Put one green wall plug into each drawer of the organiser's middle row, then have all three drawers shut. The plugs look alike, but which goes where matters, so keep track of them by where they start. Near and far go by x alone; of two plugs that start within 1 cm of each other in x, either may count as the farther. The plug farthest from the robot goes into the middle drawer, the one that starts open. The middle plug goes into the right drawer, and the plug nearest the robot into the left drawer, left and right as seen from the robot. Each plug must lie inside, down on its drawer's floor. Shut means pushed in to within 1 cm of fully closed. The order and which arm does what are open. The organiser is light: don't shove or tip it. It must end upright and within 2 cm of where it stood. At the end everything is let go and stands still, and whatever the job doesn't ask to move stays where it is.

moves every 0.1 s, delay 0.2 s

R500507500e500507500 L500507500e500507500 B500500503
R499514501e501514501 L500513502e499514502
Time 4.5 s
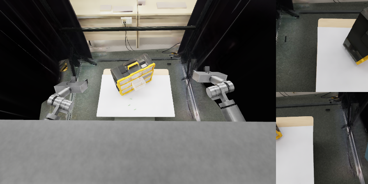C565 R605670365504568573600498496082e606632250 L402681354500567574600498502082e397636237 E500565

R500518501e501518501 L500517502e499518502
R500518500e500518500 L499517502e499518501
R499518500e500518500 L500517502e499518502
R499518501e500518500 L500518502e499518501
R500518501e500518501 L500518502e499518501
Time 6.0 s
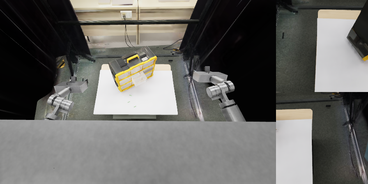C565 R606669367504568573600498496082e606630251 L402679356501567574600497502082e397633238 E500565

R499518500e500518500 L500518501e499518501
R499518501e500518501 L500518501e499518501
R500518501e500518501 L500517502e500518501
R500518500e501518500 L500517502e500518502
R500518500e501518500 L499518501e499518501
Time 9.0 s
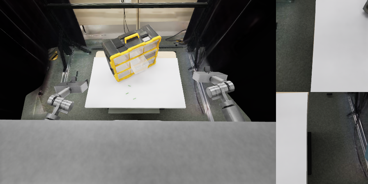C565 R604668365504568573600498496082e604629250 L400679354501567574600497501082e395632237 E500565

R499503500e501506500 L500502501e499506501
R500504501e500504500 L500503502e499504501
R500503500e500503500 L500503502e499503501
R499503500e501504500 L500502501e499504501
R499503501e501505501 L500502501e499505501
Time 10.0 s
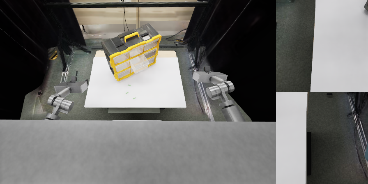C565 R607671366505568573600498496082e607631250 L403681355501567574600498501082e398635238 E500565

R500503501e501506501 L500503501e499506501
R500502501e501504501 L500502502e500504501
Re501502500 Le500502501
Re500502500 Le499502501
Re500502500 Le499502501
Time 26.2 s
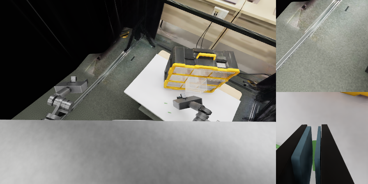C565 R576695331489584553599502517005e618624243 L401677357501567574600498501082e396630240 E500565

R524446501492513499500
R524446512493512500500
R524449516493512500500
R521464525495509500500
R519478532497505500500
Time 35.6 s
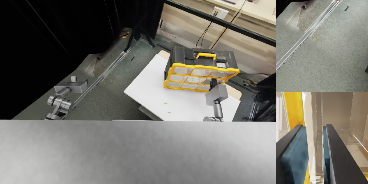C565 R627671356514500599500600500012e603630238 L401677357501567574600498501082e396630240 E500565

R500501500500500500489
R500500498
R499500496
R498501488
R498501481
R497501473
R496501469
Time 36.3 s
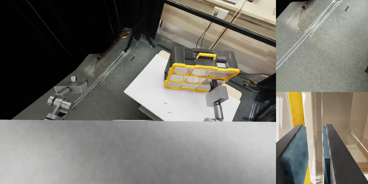C565 R627671351514500599500600500012e603629232 L401677357501567574600498501082e396630240 E500565

R496502468
R497501469
R497501477
R498502485
R499501493
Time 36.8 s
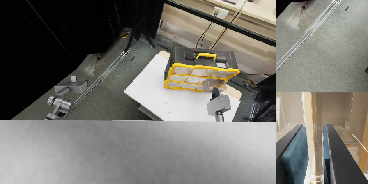C565 R625671336514500599500600500012e601628221 L401677357501567574600498501082e396630240 E500565

R500501498
hold
hold
R500500500501500500519
R500500500501500500519
R500501500500500500512
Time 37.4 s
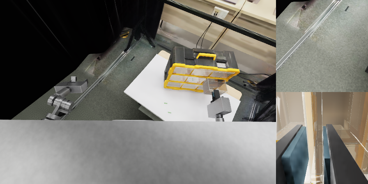C565 R625671335514500599500600500018e601628219 L401677357501567574600498501082e396630240 E500565

hold
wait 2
R498501494499499499500
R496502488498498499500
R484509486492493495522
R473515487486489491522
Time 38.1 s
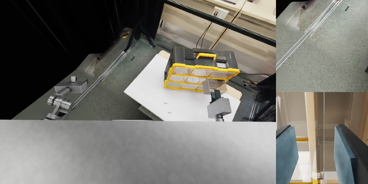C565 R622672332511502599502600497036e602627215 L401677357501567574600498501082e396630240 E500565

R463520493482485487509
R456524499479481484500
R455525502479480482500
R456523503480480481500
R455523503480480481500
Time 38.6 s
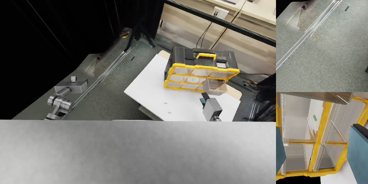C565 R601684331486540591535588467051e606625212 L401677357501567574600498501082e396630240 E500565

R455523503481480480500
R455523504482480478500
R455522505482480477500
R455522505483481477500
R455522506484481477500
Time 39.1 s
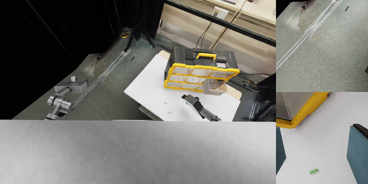C565 R579697331480574564574554460051e607626226 L401677357501567574600498501082e396630240 E500565

R454522506484482477500
R455521507485483476500e446496559
R463521506489486481500e449492547
R470521505492490487500
R485517502496495493500
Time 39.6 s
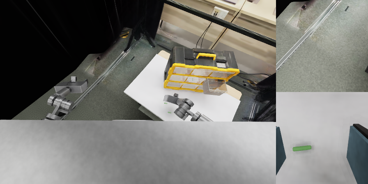C565 R557712333502594534598505479051e591627253 L401677357501567574600498501082e396630240 E500565

R493510503
R499506500
hold
hold
hold
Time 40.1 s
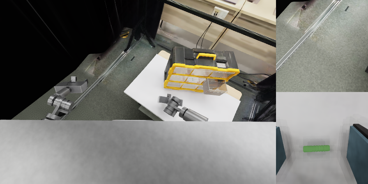C565 R555716333505595532598501482051e583624260 L401677357501567574600498501082e396630240 E500565

hold
R500502501500499499488
R500504502500499499488
R500505502500498499494
R500506502
R500504501
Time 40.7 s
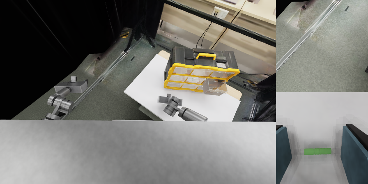C565 R555717334506595532599499484040e582624262 L401677357501567574600498501082e396630240 E500565

R500503500e505499505
R500502500e506499505
R502500501
hold
hold
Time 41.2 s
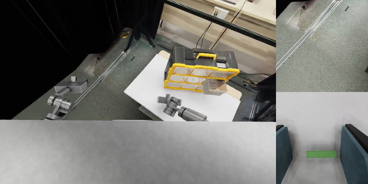C565 R554718334505595532599500484040e583623263 L401677357501567574600498501082e396630240 E500565

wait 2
R500501500500499500477
R500501500500499500478
R501500500500500500490
R500500500500500500495
R500501501500500500495
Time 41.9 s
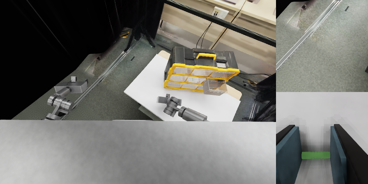C565 R554718334505595532599500485023e583623263 L401677357501567574600498501082e396630240 E500565

R500500501500500500495
R500500500500500500505
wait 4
R500500500
R501495500
R501491500
R512480499
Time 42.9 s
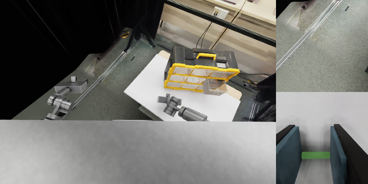C565 R554716335505594533599500485023e586624262 L401677357501567574600498501082e396630240 E500565

R523470499
R538465498501500500500e545505489
R546462498e549502488
R552461498502499499500
R551460499
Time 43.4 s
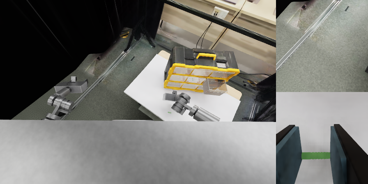C565 R568701334505594533599500485023e600625258 L401677357501567574600498501082e396630240 E500565

R552460498
R551460499502499500500
R551460499
R552460498
R551460500502500500500
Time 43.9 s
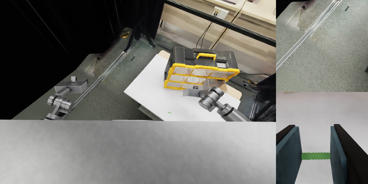C565 R597677332504593536599500487023e624620253 L401677357501567574600498501082e396630240 E500565

R550461501
R547472508
R544481516e519488505
R537494522e511491509
R531503526
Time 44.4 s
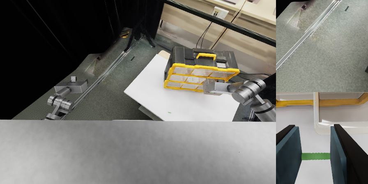C565 R619663335505593537599500487023e637614252 L401677357501567574600498501082e396630240 E500565

R522513520
R514519515
R506526508
R501528506
R500529504e499501501
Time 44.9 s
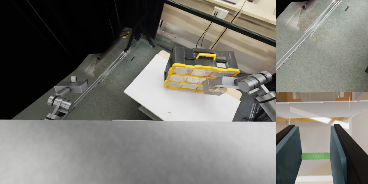C565 R630672345505593537599500487023e639612256 L401677357501567574600498501082e396630240 E500565

R500527503e500499501
R502520501
R501513501
R500506501
hold
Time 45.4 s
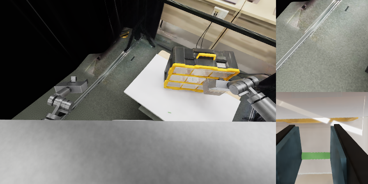C565 R630682346505593537599500487023e638612257 L401677357501567574600498501082e396630240 E500565

hold
hold
R500501500500499500514
R500500500501499500511
hold
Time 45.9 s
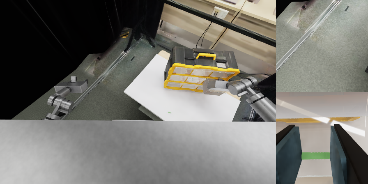C565 R630683346505593537599500487029e637612257 L401677357501567574600498501082e396630240 E500565

hold
hold
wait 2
R499494499
R499487498
R500474495
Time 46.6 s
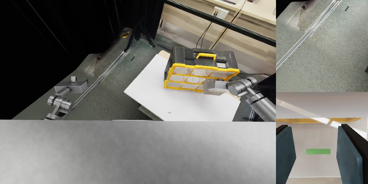C565 R629681346504592538599500488034e639612255 L401677357501567574600498501082e396630240 E500565

R500463493
R499465482503500499500
R498470472505500499500
R496487458509499499500e516497445
R495500451513500498500
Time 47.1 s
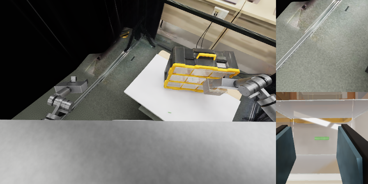C565 R628665339505591541599501488034e641611246 L401677357501567574600498501082e396630240 E500565

R496524458516500497500
R497540474521499498500
R499546492517500499500
R501543508512501499500
R501524523508501499500
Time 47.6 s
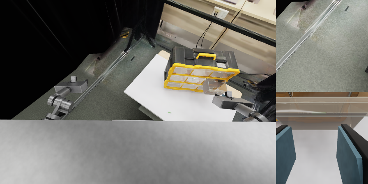C565 R628678325509570571599499488034e636614218 L402677358501567574600498501082e396630240 E500565

R502513527
R504503533
R504500534
R504499536
R504498537
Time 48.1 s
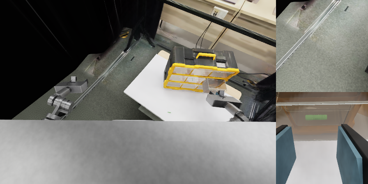C565 R629683341510567574599500487034e628620226 L401677357501567574600498501082e396630240 E500565

R504498530
R503498524
R502500515
R501499509
R500500503
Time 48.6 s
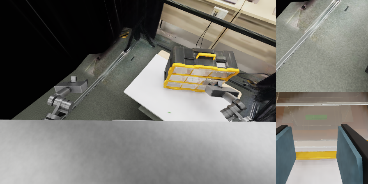C565 R631683353510567574599499487034e629621237 L401677357501567574600498501082e396630240 E500565

hold
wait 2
R495499496502500504495
R490498493503500507495
R481498485505501514500
R473496479507501521500
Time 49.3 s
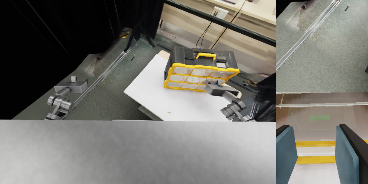C565 R628682352505564576599508487030e628621234 L401677357501567574600498501082e396630240 E500565

R468497479508503524500
R467495483510504526500
R463495489511506529500
R464495493511507529500
R461494497511509529500
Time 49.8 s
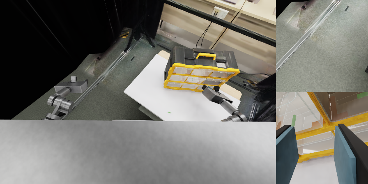C565 R610678345484545588583555488029e619624223 L401677357501567574600498501082e396630240 E500565

R463495497511510529500
R462494498511512529500
R462494498511513528500
R461493498511515527500
R462494498509516526500
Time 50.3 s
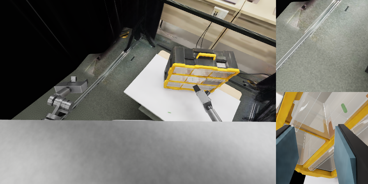C565 R591674344488515598540591491029e597627221 L401677357501567574600498501082e396630240 E500565

R463495498508516524500
R464495498508516522500
R473496499506512515500
R481497500503508510500
R493499500501504505500
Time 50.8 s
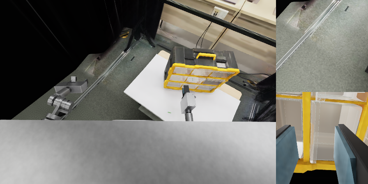C565 R574672343512500599503600500029e576627225 L401677357501567574600498501082e396630240 E500565

R497500501e503501501
Re506502500
hold
hold
hold
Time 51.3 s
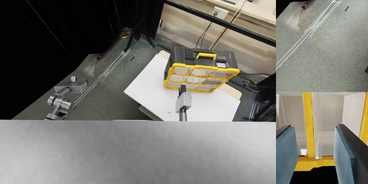C565 R573671343514500599500600500029e573627227 L401677357501567574600498501082e396630240 E500565

hold
hold
R500500505
R500500511
R502499522
R503499531500499500500
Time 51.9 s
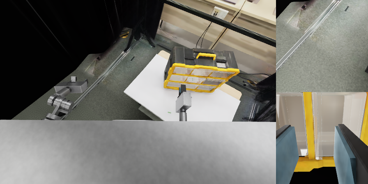C565 R573671347514499599500600501029e574627232 L401677357501567574600498501082e396630240 E500565

R504499533e512503530
R504499530e512502530
R502498523
R501498516
R501500509
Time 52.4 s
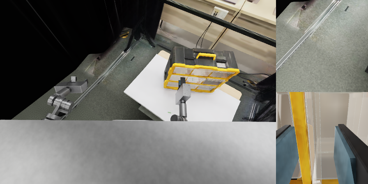C565 R575671360513500599500600500029e576628242 L401677357501567574600498501082e396630240 E500565

R501500506
R501500503
hold
hold
hold
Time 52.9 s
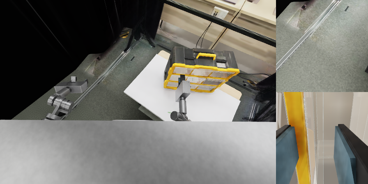C565 R575671363513500599500600500029e577628246 L401677357501567574600498501082e396630240 E500565

R500501500500499500470
R500501500500499500470
R500500500500500500485
R499500500500500500489
R499500500500500499489
R500500500500500499489
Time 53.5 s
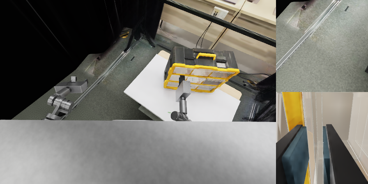C565 R575671363512500599500600500011e577628244 L401677357501567574600498501082e396630240 E500565

R500501498
R500501496
R498501487499499500490
R497500480
R498500473
R497501468e506501472
R496501468e507500473
R495501469
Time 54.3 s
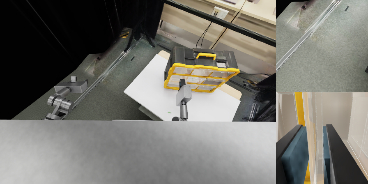C565 R574671352512501599500600499012e578628235 L401677357501567574600498501082e396630240 E500565

R497502477
R498502485
R499500494
hold
hold
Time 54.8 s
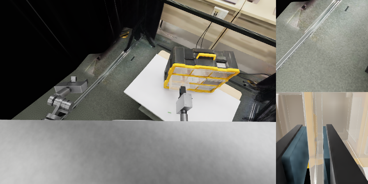C565 R573671342512500599500600500012e579628225 L401677357501567574600498501082e396630240 E500565

hold
R500500500500500500519
R500501500500500500519
R500500500501500500511
hold
hold
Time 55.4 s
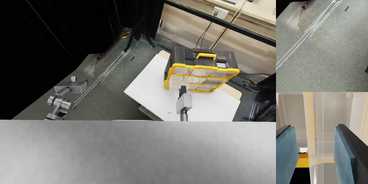C565 R573671341512500599501600500029e579628225 L401677357501567574600498501082e396630240 E500565

hold
R500502494499499500500
R498502488499498500500
R496507482496491497523
R494513479492484494523
R495519481489478490510e548498477
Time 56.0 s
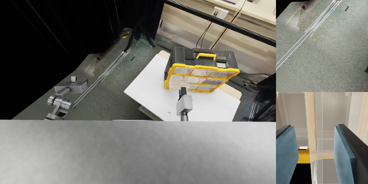C565 R571672338505502600502600497042e584627221 L401677357501567574600498501082e396630240 E500565

R493522485487474488500e555497488
R494523487485474485500
R495523488485475484500
R496521489485476482500
R496522489485478480500
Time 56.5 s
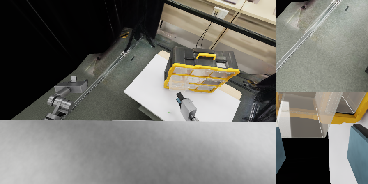C565 R566685328462536585535591477052e604626216 L401677357501567574600498501082e396630240 E500565

R495521490486480480500
R494521490485481479500
R494521491485483477500
R494520492486485476500
R493520491486487475500
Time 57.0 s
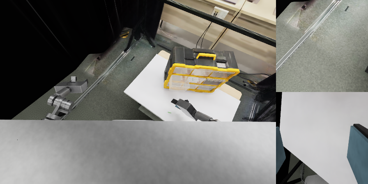C565 R564697322458572556572564473052e609626224 L401677357501567574600498501082e396630240 E500565

R493520492487488474500
R492521492487490474500
R492521492488492474500
R493520495491495480500
R494520497494497486500
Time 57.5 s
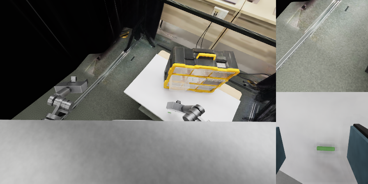C565 R560710316494597525597511480052e596629240 L401677357501567574600498501082e396630240 E500565

R497516499497498493500
R498511501
R500506501
R500502500
hold
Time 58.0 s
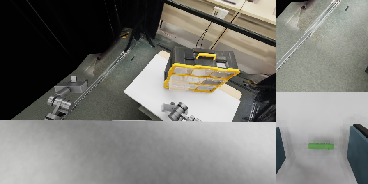C565 R559716315503598520598501482052e588628247 L401677357501567574600498501082e396630240 E500565

hold
R502503501500501499487
R502504502500502499487
R502506502500502500494
R502507502501502500500
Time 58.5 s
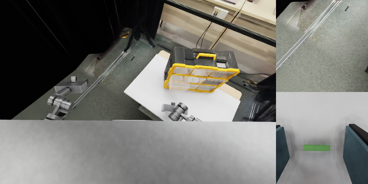C565 R560717315504598520598500480041e588628248 L401677357501567574600498501082e396630240 E500565

R502505502
R501503501e504499507
R500502501e505499506
R501501501
hold
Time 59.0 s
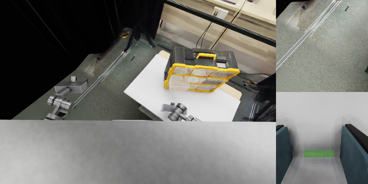C565 R560719315504598521598500478040e588628249 L401677357501567574600498501082e396630240 E500565

hold
hold
R500501500500501499478
R501501500500501500478
R500500500500500500489
R500500500500500500495
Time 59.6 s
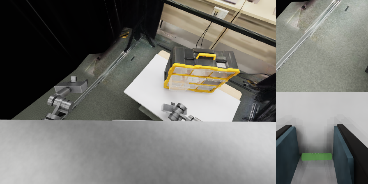C565 R560719316504598521597500478023e589628250 L401677357501567574600498501082e396630240 E500565

R500500500500500500495
R500501500500500500495
R500501500500500500505
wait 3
R500500500
R500499500
R500495500
R500490499
R500475498
R500461498501499500500
